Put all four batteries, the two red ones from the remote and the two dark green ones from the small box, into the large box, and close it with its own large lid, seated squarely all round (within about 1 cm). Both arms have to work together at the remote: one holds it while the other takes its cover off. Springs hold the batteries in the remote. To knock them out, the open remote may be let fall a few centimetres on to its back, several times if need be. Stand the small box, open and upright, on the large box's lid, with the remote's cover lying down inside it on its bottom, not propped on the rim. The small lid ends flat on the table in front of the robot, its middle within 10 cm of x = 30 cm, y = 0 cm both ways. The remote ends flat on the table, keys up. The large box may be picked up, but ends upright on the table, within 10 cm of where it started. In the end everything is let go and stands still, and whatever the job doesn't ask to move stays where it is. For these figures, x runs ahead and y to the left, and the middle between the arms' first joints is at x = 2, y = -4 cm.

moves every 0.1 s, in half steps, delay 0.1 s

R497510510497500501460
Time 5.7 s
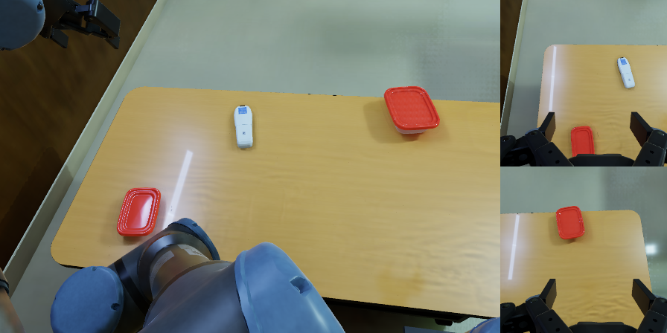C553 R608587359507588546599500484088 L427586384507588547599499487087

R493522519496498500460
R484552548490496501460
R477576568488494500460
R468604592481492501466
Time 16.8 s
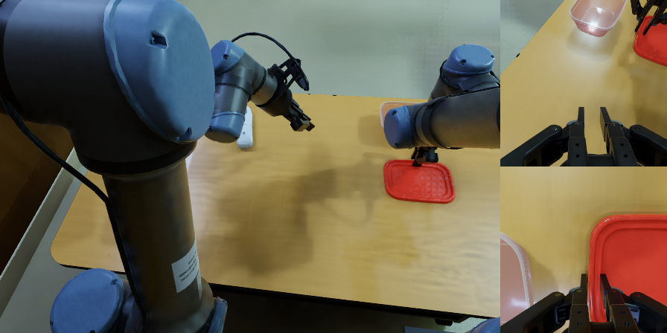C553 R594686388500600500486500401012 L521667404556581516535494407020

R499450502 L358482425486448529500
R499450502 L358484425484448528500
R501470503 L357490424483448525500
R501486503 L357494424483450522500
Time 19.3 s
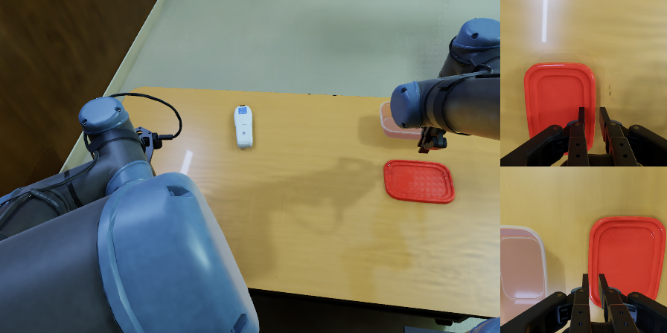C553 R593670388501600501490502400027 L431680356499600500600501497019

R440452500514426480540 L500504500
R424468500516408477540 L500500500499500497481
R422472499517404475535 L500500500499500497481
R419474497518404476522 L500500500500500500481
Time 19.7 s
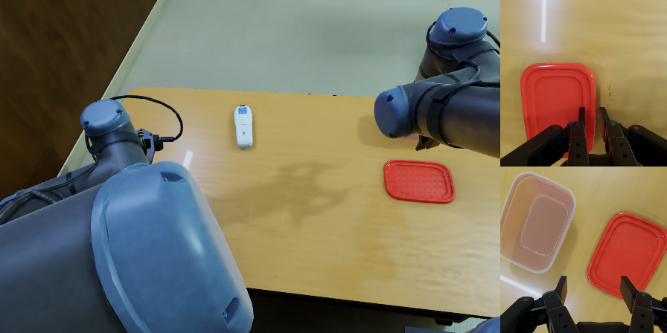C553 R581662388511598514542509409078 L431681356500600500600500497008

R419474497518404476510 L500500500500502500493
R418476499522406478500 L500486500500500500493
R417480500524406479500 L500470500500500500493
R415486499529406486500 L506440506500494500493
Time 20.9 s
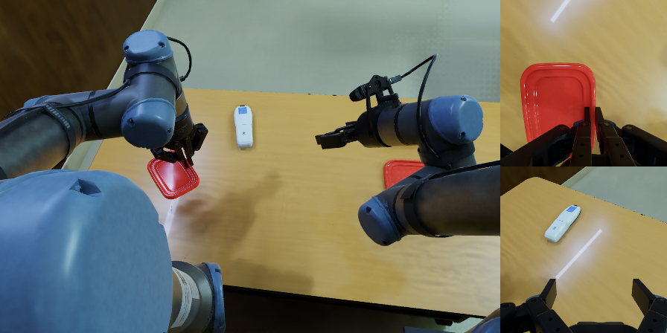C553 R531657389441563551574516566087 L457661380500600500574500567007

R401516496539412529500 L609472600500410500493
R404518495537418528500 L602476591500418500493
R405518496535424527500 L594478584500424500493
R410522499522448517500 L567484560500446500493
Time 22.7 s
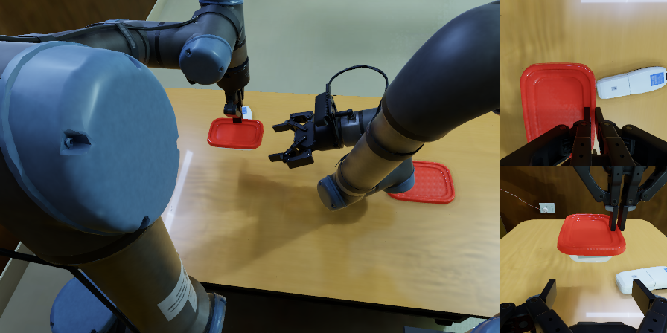C553 R498664389407535513514500599087 L482655402500600500514500599007

R454494504
R449494505
R455496506
R462498506
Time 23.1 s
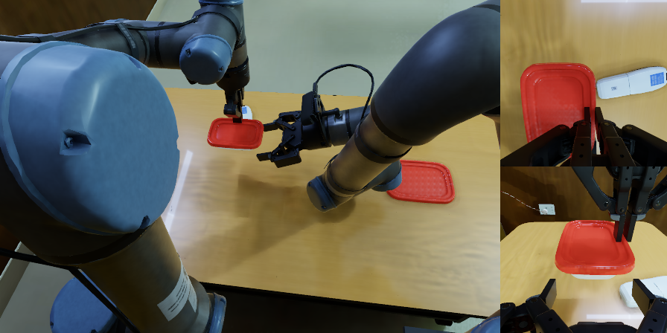C553 R490663390407535513514500599087 L482655402500600500514500599007

R479500504
R490500501
R500500500500500500460
R500500500500500500460
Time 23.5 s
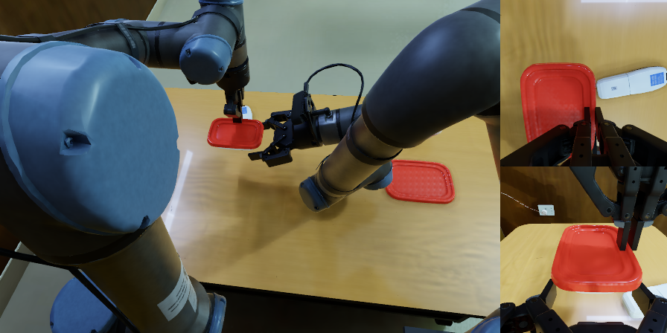C553 R487663390407535513514500599087 L482655402500600500514500599007

R500500500500500500460
R502500501500500500460
R500500500502500501460
R500500500500500500460
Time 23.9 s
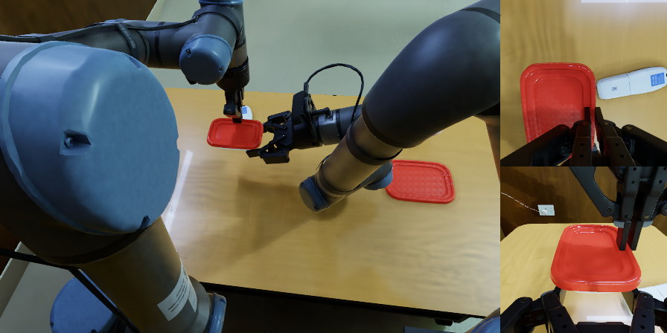C553 R487663390407535513514500599067 L482655402500600500514500599007

R499500502500500500460 L502492501
L502486501
L500470500
L500462500
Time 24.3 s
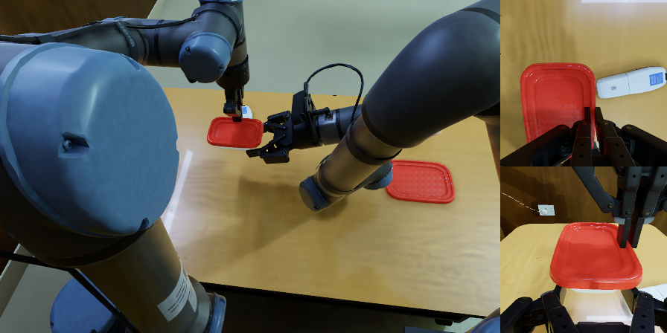C553 R487663390407535513514500599067 L482653402500600500514500599007

L499458502
L499464502
L500478500
L500490500
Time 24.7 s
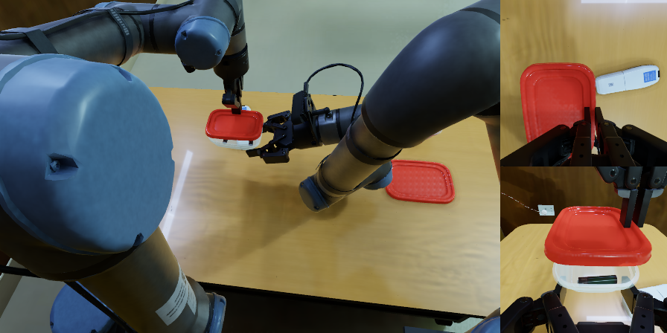C553 R487663391407535513514500599067 L482647402500600500514500599007

hold
hold
R515496502 L504500486
R529492505 L508500470
R571480513 L521500427
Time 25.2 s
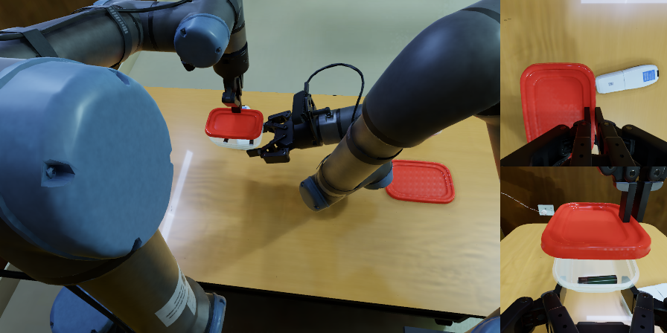C553 R489662391407535513514501599067 L483646400500600500514500599007

R599474520 L531502398
R637476526500500496490 L540522375
R651484527500500493490 L538544374
R661494528500500488490 L535584387
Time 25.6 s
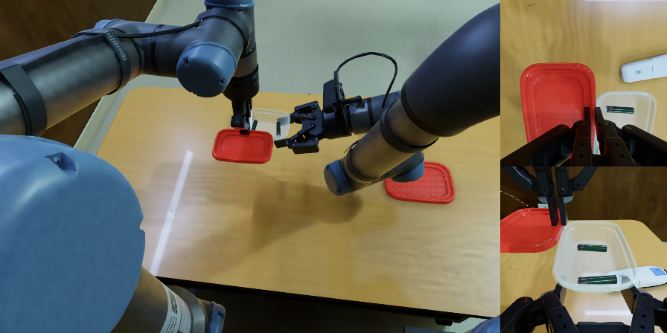C553 R507659395408536513514501599067 L488648382500600500514500599007

R661500528498500487490 L530610400
R661506528499500486490 L525630417
R663504529499500486490 L521632427
R663504529499500486490 L514620452
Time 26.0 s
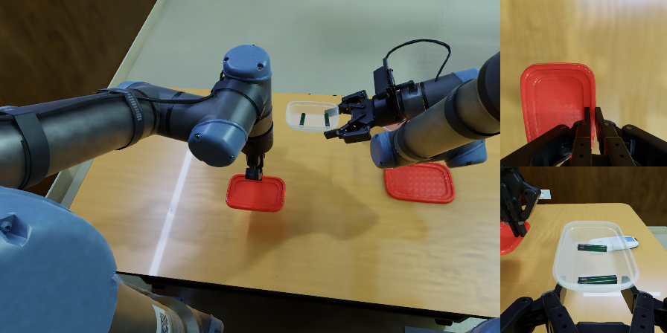C553 R537660400411544512514501599067 L493668365500600501514499599007

R663504529499500486490 L507606472
R663506529499500486490 L501572491
R663506529500500484490 L500548496
R663506529500500484490 L501520498
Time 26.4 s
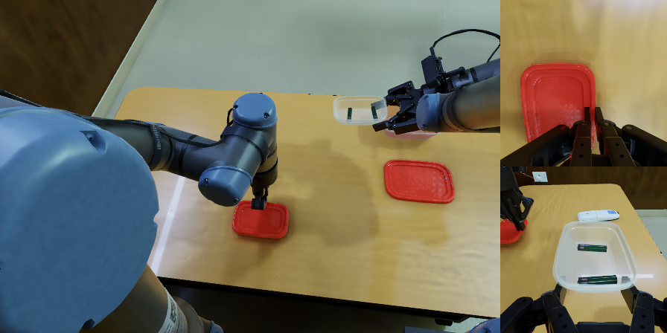C553 R567662405416553512514501599067 L495685360500600501514499599007

R663506529500500484490 L499510497
R663508529499500486490 L499502497499500502514
R663508529497500485490 L499502497499500502506
R649508526498500487490 L500486500500500500506
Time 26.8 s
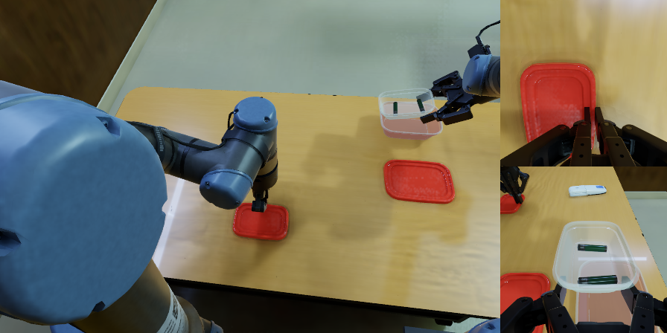C553 R597663411422561511514500599067 L495687360500600500514500599012

R634508524498500487490 L500470500
R592506516500500493490 L496444523500514500540
R563504511499500495490 L491432543500528500540
R526502503 L483432589500558500540
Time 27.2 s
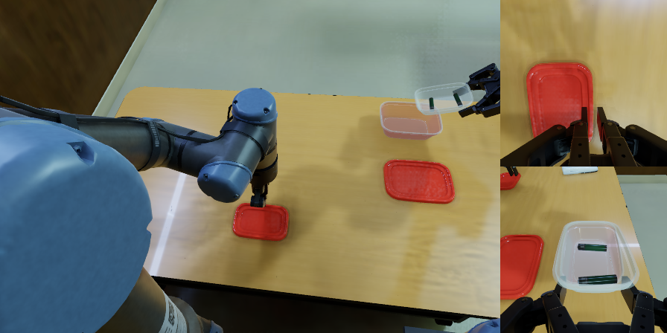C553 R620664415426566510514500599067 L494679363500600500522500598027

R512502503 L477442616500576500539
L473458639499592502526
L471468638499592502513
L471488638500592500500
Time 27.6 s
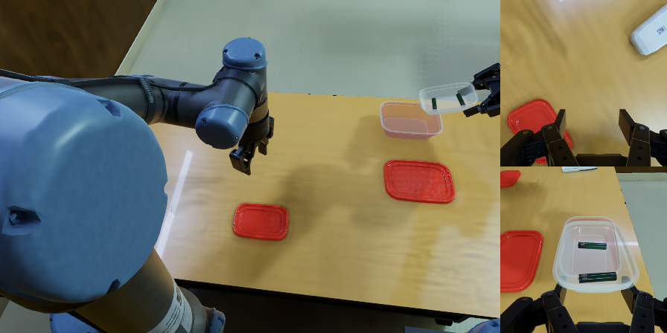C553 R621664415426567510514501599067 L491670383500600500562500578066

L472498636500590500500
L475516628500586500500
L475524624499582502500
L481544586499558502500
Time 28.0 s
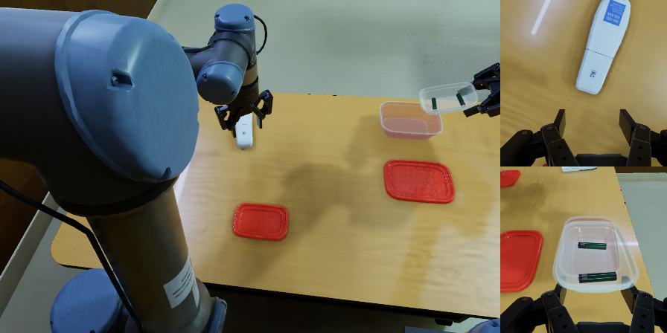C553 R621664415426567510514501599067 L486670408500600500595500532066

L489556556500536500500
L495556520500514500500
L498550508
L499528497
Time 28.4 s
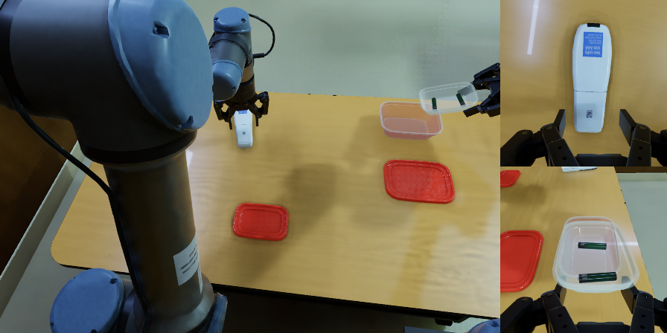C553 R621664415426567510514500599067 L484679418500600501600500510066

L499514497
hold
hold
R498502499499500490490 L499508497
R497502498498500483490 L499516497498504499500
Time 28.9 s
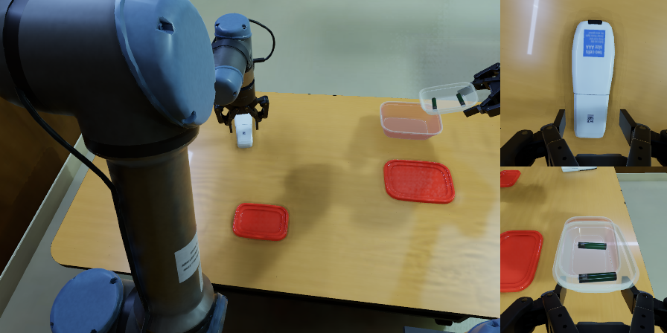C553 R621664415427567510514500599067 L483682417500600500600500510066

R490504494494500462490 L498520499500506500500
R485506494491500447490 L500520500500506500500
R477500496491500432490 L500512500
R473490498492500431490 L500506500
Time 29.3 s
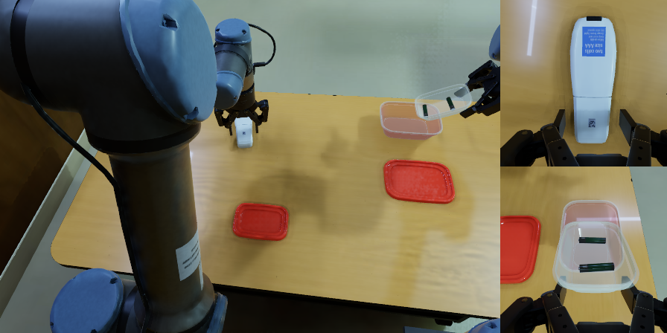C553 R620665415446584507514500599067 L483685417500600500600500507066

R469480501492500431490 L500500500500500500460
R468476503491500432490 L500500500500500500460
R466478503490500437490 L500500500500500500460
R464478502491500439490 L500500500500500500460
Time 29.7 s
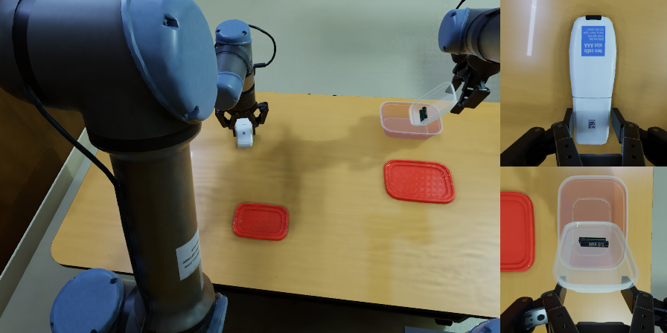C553 R614662415487599502514500599067 L483685417500600500600500507046

R463480504492500445490 L500502500500500500460
R461480503491500447490 L500500500500500500460
R460482505492500449490 L500488500500500500460
R459480507493500448490 L500474500
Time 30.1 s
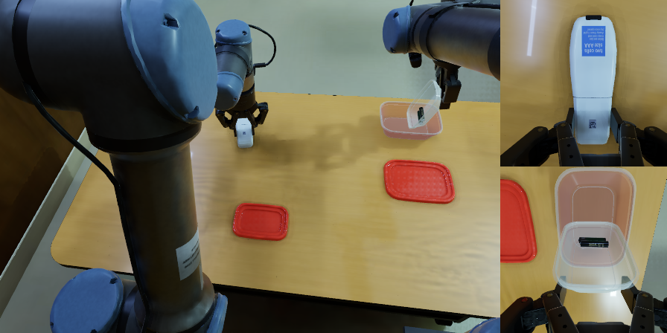C553 R607659416527596496514500599067 L483685417500600500600500507044

R469486505495500460490 L500436500
R477488503496500470490 L501408503
R490494501498500487490 L501388503
R495498501500498493490 L501390503
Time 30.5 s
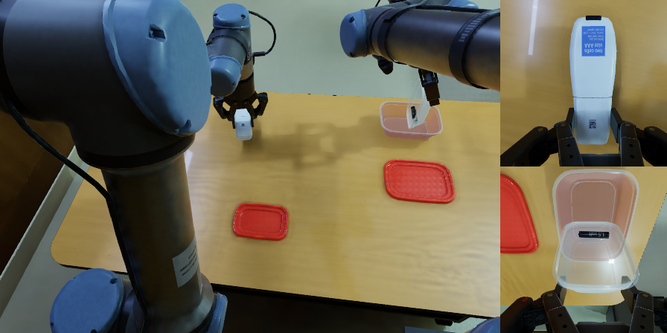C553 R603656417545589493515500599066 L483674417500600500600500507044

L501416503
L501442503
L501474503
L501484503
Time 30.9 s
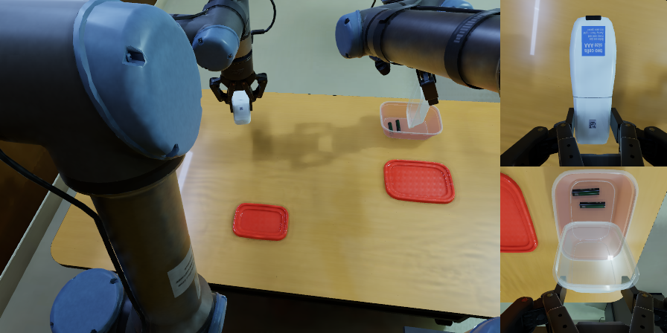C553 R602656417547588494514500599066 L483660417500600500600500507044

L499496502
L499496502
L499496502
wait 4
R505494499501502510490
R514490496502502520490
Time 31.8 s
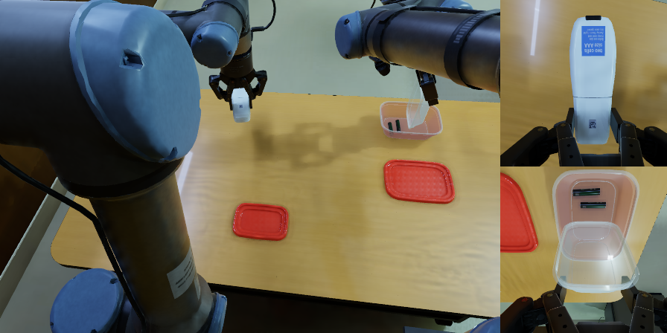C553 R602656417546588494514500599066 L483659417500600500600500507044

R529482494506500542490
R538476494508498558490
R500480488509498565490
R452490484505496560490
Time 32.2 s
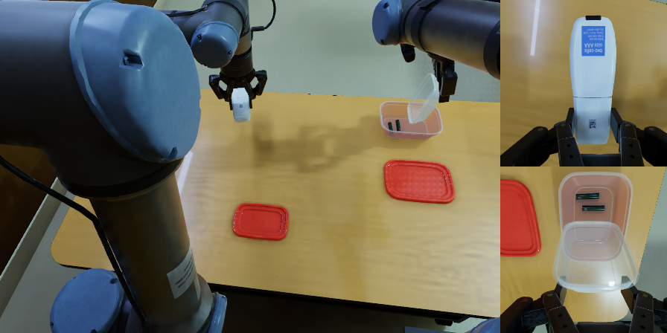C553 R607653415521598497514500599066 L483659417500600500600500507044

R388506477502494552490
R362514476501492547490
R340520473501490542490
R339518474499490541490
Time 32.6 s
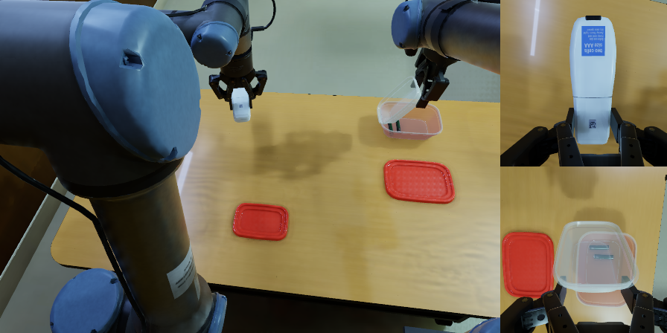C553 R583655411484599498508503600066 L483659417500600500600500507044

R339518474499490541490
R339518474498490543490
R340522473498490543490
R340522473499490541490
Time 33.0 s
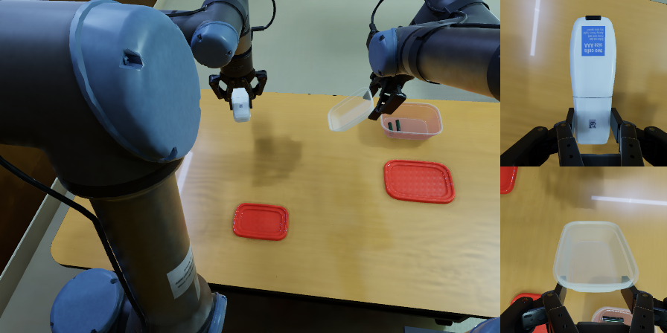C553 R557658407461592496501504600066 L483659417500600500600500507044

R340520473499490541490
R340520473499490541490
R340520473498490543490
R340520473499490541490
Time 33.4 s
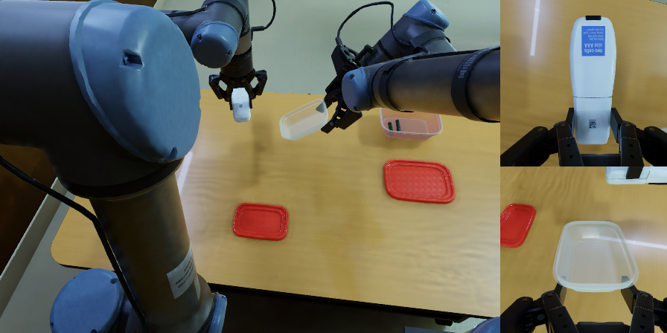C553 R528661402439579493494504600066 L483659417500600500600500507044

R341522471499492541490
R343526472499492538490
R348536472498492536490
R351542474498492531490
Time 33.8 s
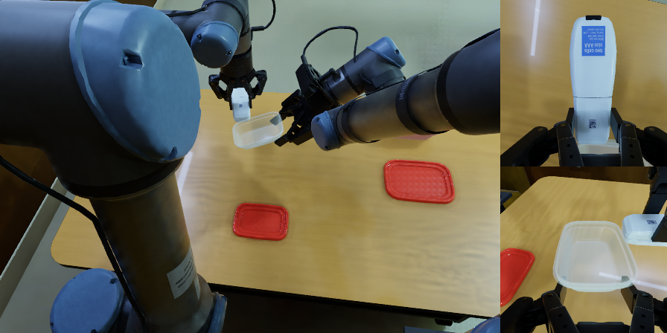C553 R499665397421561489488502599066 L483659417500600500600500507044

R365560478500494521490
R378574480500496512490
R413576487
R437564489 L505500499
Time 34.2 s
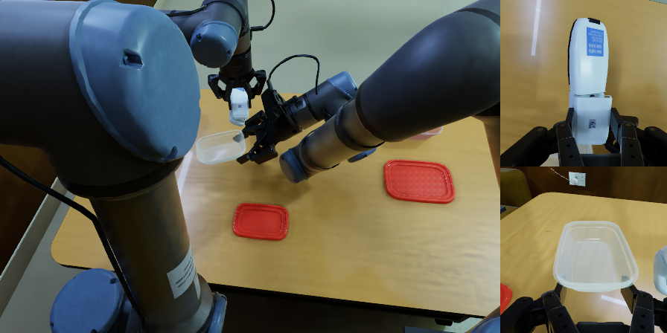C553 R473678392415550486484500599066 L483659417500600500600500507044

R476552498
R489544498
R499524502
R499510502
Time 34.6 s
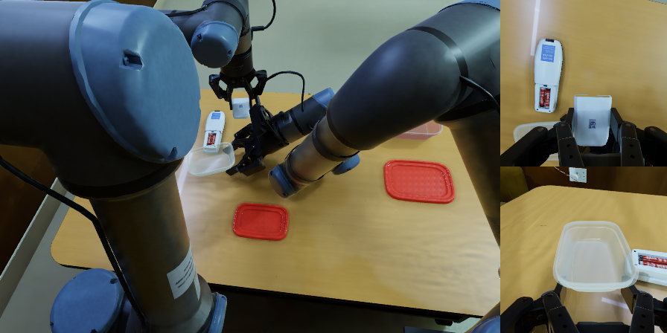C553 R470685392415550486484500599066 L483659417500600500600500507044

R499502502500500500522
R500502500500500500522
R500502500500500500522
R500500500500500500514
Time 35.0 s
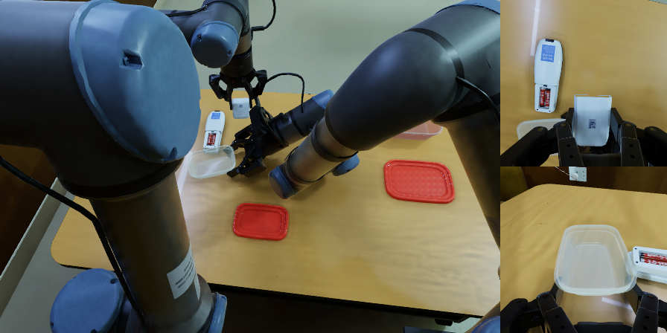C553 R470686392415550486484500599079 L483659417500600500600500507044

R512498503
R525494505
R558482508497502501500
R579474511
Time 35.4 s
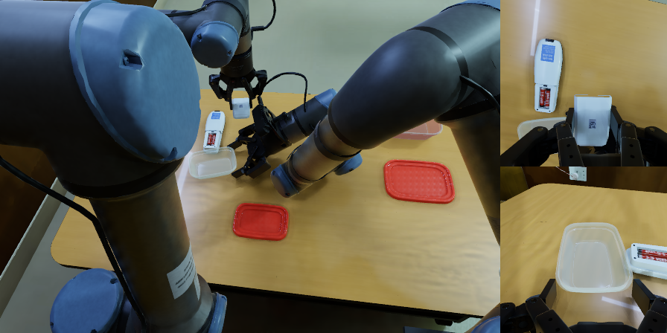C553 R474685392415550486484500599088 L483659417500600500600500507044

R600454511487510506500 L500486500
R605440510478518510500 L500472500
R615420504463528516500 L504454498496506484490
R620412504458532517500 L507448492492510465490
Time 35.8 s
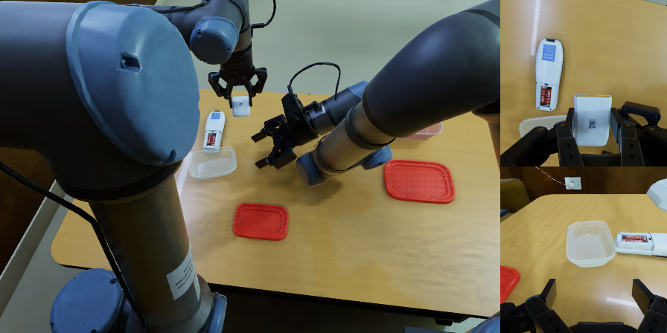C553 R490677394412545488491510599088 L484656417501600500600499506044

R608410505451538520500 L510456487485516438490
R593416507450540522500 L513468482481520425490
R568430507451538520500 L511476481479522416490
R554438510452536519500 L512478479479524416490
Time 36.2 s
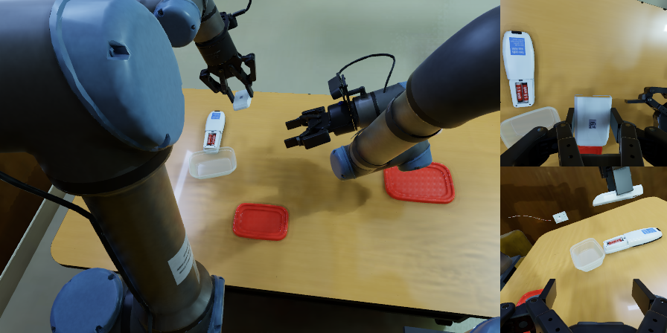C553 R510660395404529500513543590088 L486648414544589486590456497044

R536448509451536520500 L511478481479522416490
R530450513449538521500 L511476481479524416490
R523454513448538523500 L510476483481522417490
R518454517447540520500 L510476483481522417490
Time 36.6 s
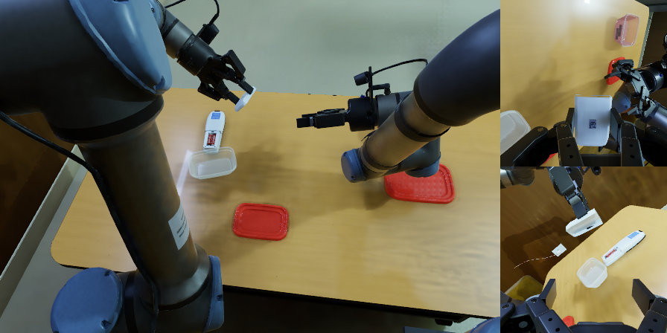C553 R516651397403520513523567570088 L488645410576557468559419495044

R516456516446540522500 L508476482479522416490
R514454515446542522500 L508474482478522418490
R514452515446540522500 L516476477482520427490
R513452514446542522500 L526478471485516438490
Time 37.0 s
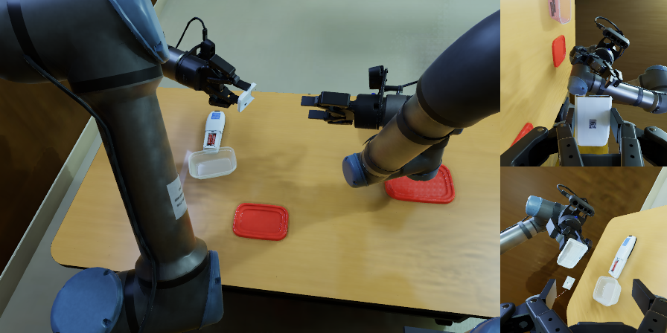C553 R519642401407514535526591531088 L490639406587501451504400504044

R513454514449540521500 L547480462491512460490
R514456512450538522500 L562482457494506478490
R511466509463528516500 L557486461500502493490
R508476507475520511500 L543488469
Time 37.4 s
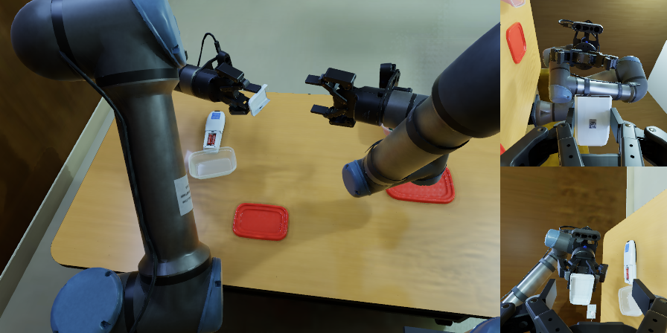C553 R521635403416516551516599496088 L500636399583483447486401509044

R503488502489508503500 L520492486
R502494501 L508496493
hold
hold
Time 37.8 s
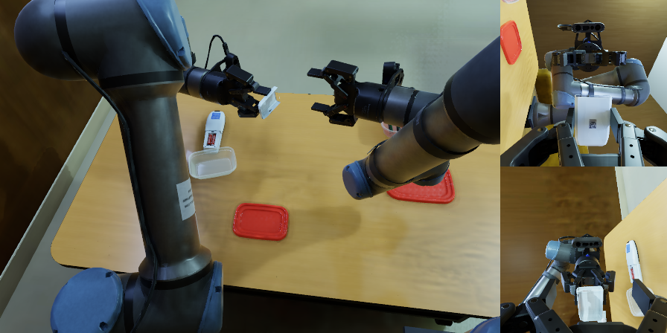C553 R522633404417518553515598490088 L503636397583483446485401508044

hold
R488502509
R473506519
R450512531
R439516538
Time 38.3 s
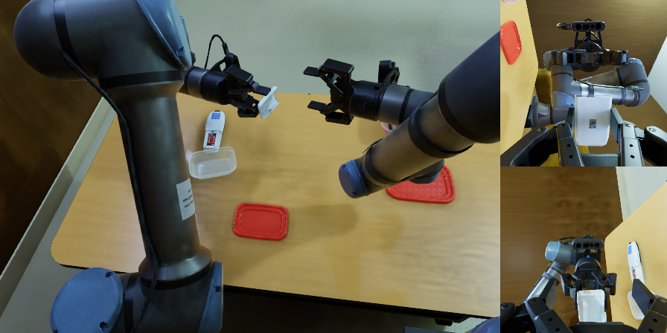C553 R519634406417518554515598491088 L502636397583483447485401508044

R443514534
R456512528
R479508513
R490506506
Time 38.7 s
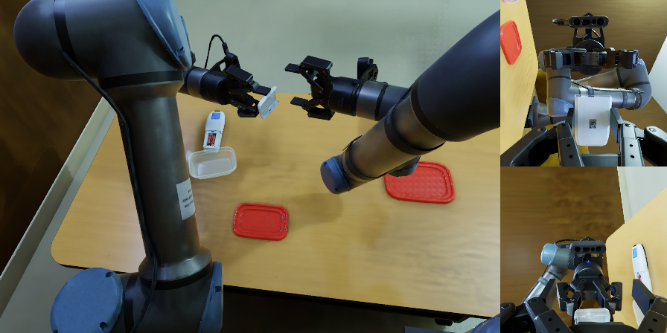C553 R510636412417518554515598491088 L502636397583483447485401508044

R498504499500500500460 L502500501
R498502499500500500460
R498502499500500500460
R500502500500500500460 L500500500
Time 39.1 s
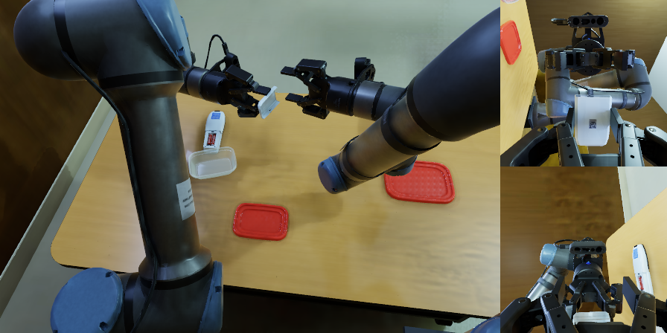C553 R509636412417517554515598491062 L503636397583483447485401508044

R500502500500500500460
R500500500500500500460
R500500500500500500471
R500500500500500500486
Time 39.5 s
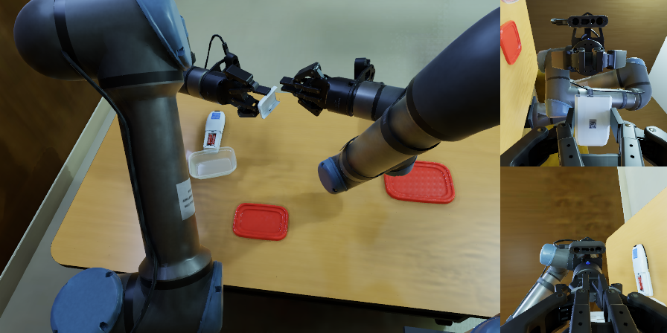C553 R509636412417518554515598491009 L503636397583483447485401508044

L493502505
L485502510
L470506520
L462510526
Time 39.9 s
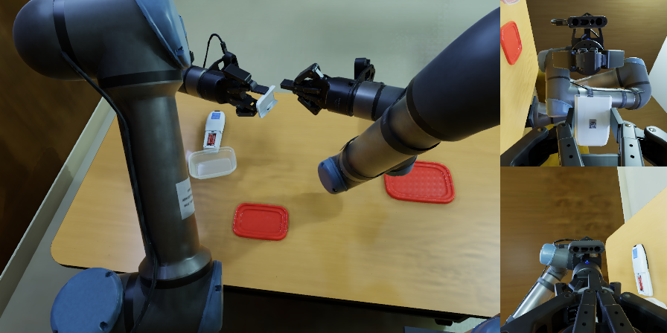C553 R509636412417517554515598491000 L500636398583483446485401508044

L458510529
L460510525
L476506514
L490504506
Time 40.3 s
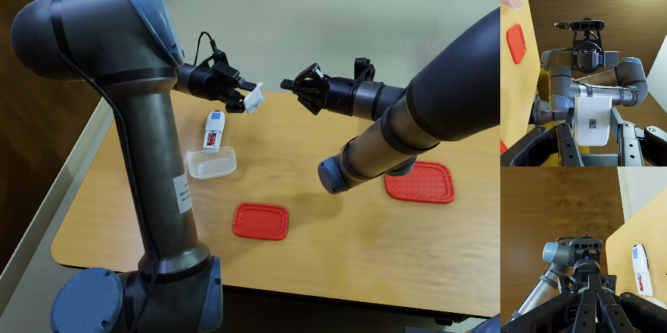C553 R509636412417517554515598491000 L494637403583483446485401508044

hold
hold
R511498493500500500540 L495506501502498508490
R522494485500500500540 L489510503504496516490
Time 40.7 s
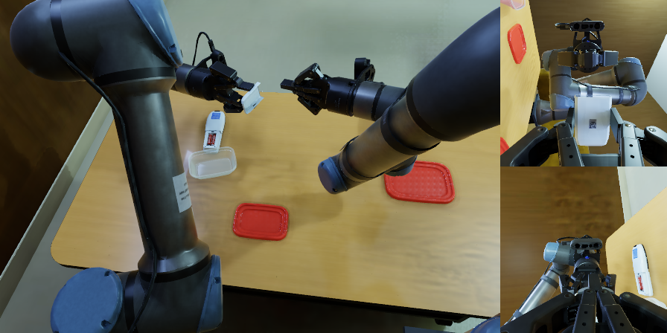C553 R509636412417518554515598491001 L493638403583484447486401508044

R548488468499500502540 L477520508515490539490
R566484457500500500540 L469528510521484556490
R561484462500500500540 L458534513528480572490
R544488472500500500540 L453536514528478576490
